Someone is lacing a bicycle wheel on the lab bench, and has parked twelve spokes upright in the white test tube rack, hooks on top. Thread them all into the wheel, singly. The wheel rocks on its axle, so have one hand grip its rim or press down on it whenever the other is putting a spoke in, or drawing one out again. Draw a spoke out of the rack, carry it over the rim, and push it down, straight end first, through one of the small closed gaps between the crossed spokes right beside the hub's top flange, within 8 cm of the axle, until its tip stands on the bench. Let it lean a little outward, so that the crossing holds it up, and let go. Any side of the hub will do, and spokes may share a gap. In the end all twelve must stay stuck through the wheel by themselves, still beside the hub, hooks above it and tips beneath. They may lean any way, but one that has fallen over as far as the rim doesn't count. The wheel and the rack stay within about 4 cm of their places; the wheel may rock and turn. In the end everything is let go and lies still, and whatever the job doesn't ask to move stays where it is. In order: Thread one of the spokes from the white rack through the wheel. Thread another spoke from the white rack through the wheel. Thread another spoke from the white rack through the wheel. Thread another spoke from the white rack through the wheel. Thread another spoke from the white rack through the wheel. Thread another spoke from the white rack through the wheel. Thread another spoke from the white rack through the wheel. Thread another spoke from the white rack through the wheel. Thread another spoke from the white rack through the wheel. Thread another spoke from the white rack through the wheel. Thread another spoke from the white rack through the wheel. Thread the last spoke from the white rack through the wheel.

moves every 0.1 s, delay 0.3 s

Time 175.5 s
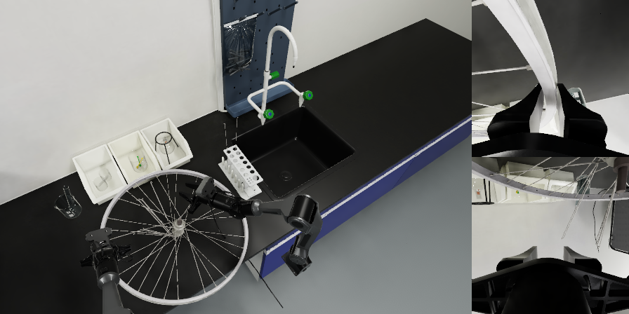C553 R449752406410506542457494410041 L378776350460579547412482456014

R529507538501511499500
R528507537501511499500
R528507537502511498500
R528508536502511498500
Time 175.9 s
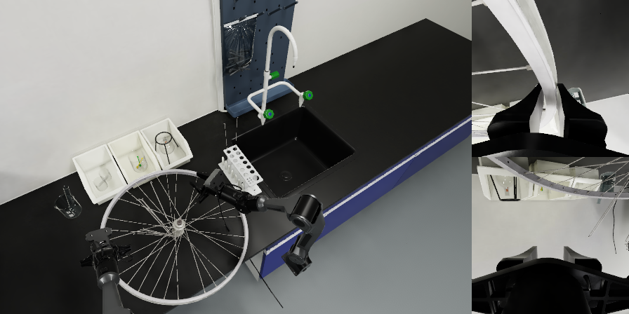C553 R458752418415505553447496416041 L378776350460579547412482456014

R529508537502511498500
R529509537501511499500
R528510537500511499500
R527512537500511498500
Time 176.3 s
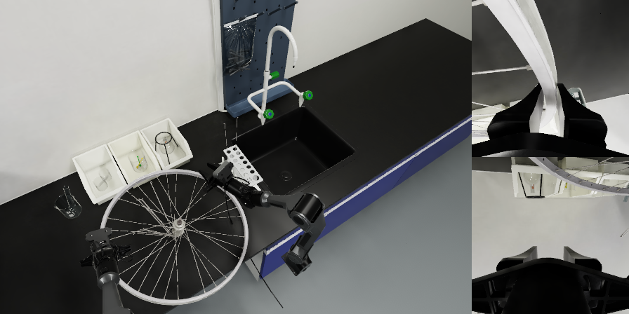C553 R467751430423503563436497423041 L378776350460579547412482456014

R526514537500511497500
R527512538500511498500
R527509539500511499500
R526508540500511500500
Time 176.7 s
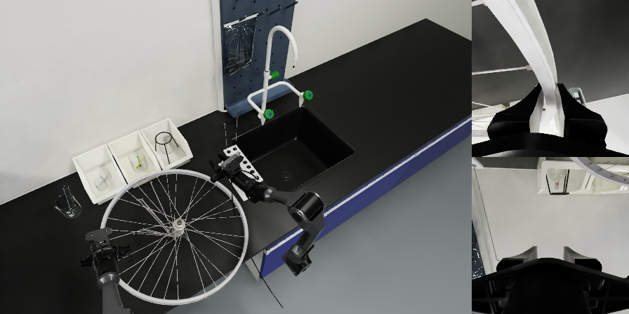C553 R477751442431501573427498431041 L378776350460579547412482456014

R524507541501510499500
R523507541501510499500
R519507542500509499500
R513507539500507500500
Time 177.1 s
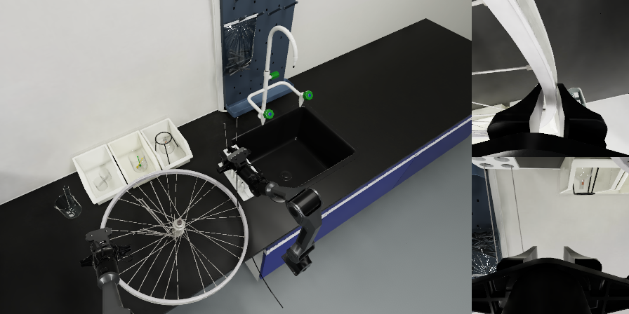C553 R486752454441499580420499441041 L378776350460579547412482456014

R509507530500505500500
R501507525499503499500
R496505522
R493504520
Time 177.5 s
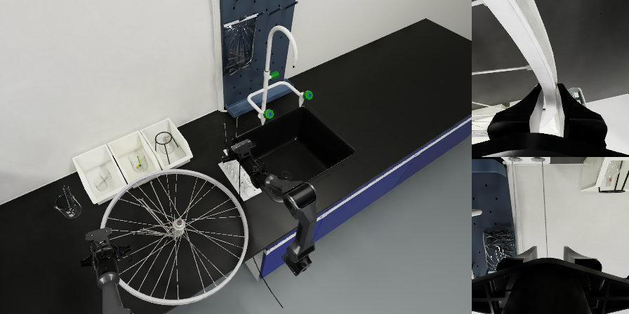C553 R491752467448498586414499448041 L378776350460579547412482456014

R495506514
R496507511
R496507510
R496507510
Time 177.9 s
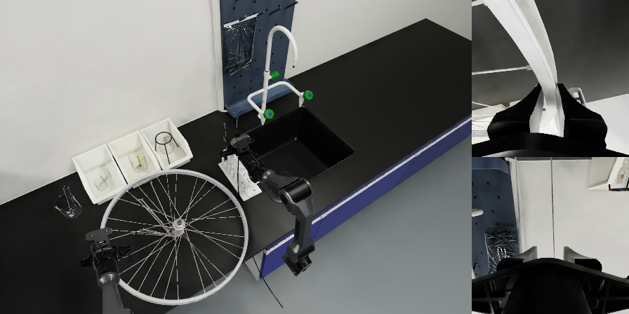C553 R490751473450497587413499450041 L378776350460579547412482456014

R497506510
R497506510
R496505510
R498505507
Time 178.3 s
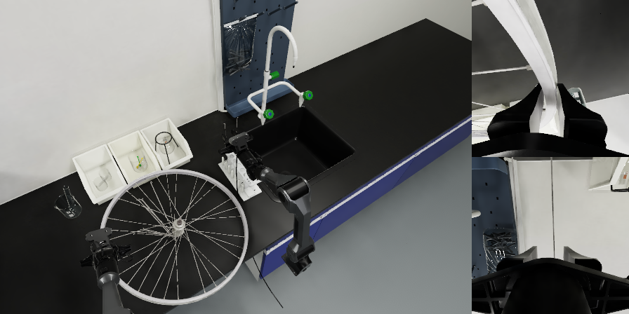C553 R488752476450497587413499450041 L378776350460579547412482456014

R499505504
R501504502
R501504502
R501504502
